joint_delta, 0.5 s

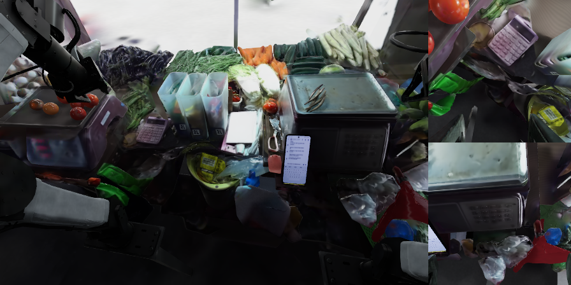R joints -13 77 98 -84 -5 -11, 275 -357 405, 45 -2 -89, -1 -100 1, 98. L joints 18 77 87 -72 -4 -21, 288 413 369, 43 21 -88, 61 -78 12, 50. Camera -77 3 651, 62 16 -77, 16 -98 -7

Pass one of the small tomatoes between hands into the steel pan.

L681633563498528502501
